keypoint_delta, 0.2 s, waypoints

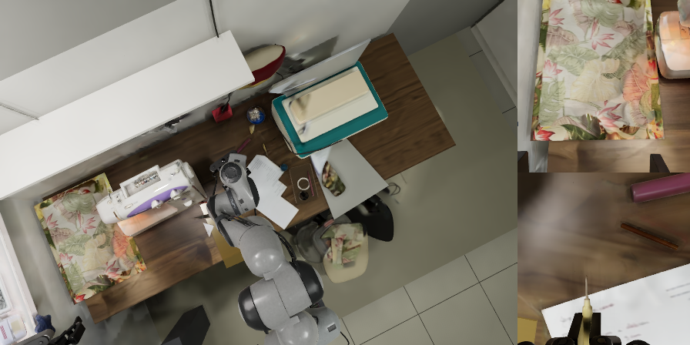R -85 1432 124, 0 100 2, 81 -1 58, 9. L -603 1106 -357, -17 90 41, 91 -1 41, 88. Camera 1489, 0 99 11, 100 0 0

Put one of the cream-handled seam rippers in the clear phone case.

R551477492507499500494500487
